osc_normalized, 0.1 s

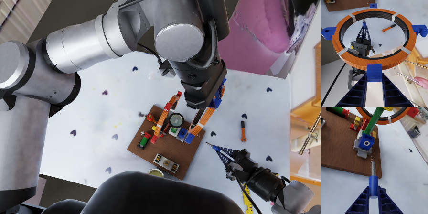R 334 -203 89, 47 76 -44, 84 -24 50, 15. L 373 -101 430, 0 -39 -92, 94 -31 14, 24. Camera 140 -12 915, 36 8 -93, 23 -97 0

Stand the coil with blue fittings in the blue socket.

[0.000, 0.000, 0.000, 0.000, 0.000, 0.000, 1.00, -0.003, 0.005, -0.045, -0.002, 0.013, 0.001, 1.00]
